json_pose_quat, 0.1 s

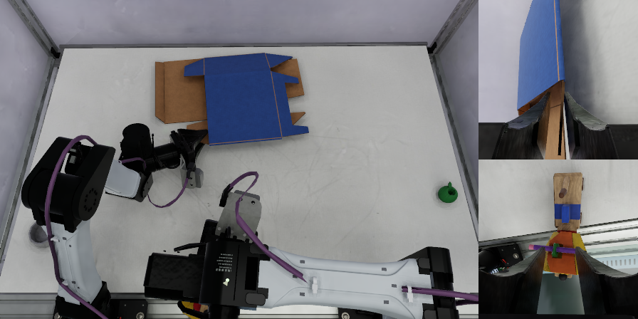R 85 41 199, 50 5 -87, -20 -96 -17, 36. L 423 95 47, 38 -90 -19, -43 1 -90, 15. Camera -25 -3 869, 42 1 -91, 0 -100 -1
{"right": {"position": [0.085, 0.041, 0.199], "rotation": [0.056, -0.959, 0.120, -0.251], "gripper": 0.036}, "left": {"position": [0.423, 0.095, 0.047], "rotation": [0.001, 0.301, -0.710, 0.636], "gripper": 0.015}}

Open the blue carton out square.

{"right": {"position": [0.081, 0.032, 0.203], "rotation": [0.051, -0.963, 0.115, -0.240]}, "left": {"position": [0.422, 0.091, 0.042], "rotation": [0.001, 0.308, -0.709, 0.635]}}
